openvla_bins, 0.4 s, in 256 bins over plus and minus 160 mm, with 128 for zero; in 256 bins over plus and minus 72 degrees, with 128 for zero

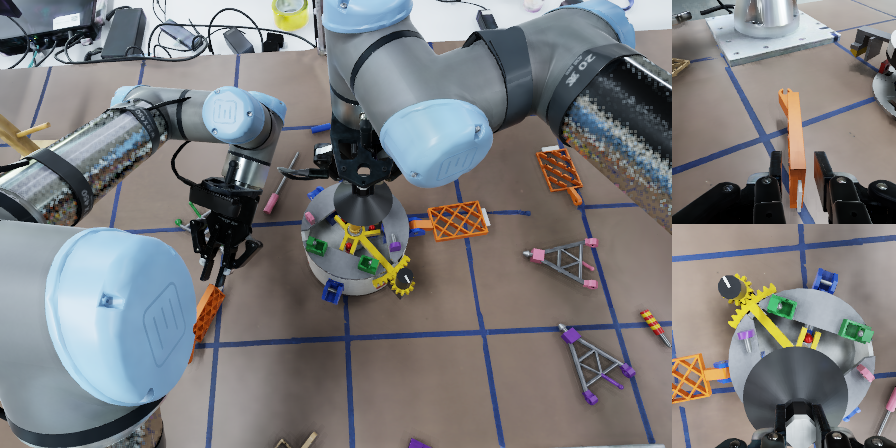R 40 -58 640, 5 42 91, -100 -1 6, 21. L -217 93 765, -32 94 10, -92 -33 19, 26. Camera 803, -4 -42 -91

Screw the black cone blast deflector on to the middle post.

129 138 150 128 128 128 0 128 128 128 128 128 128 76
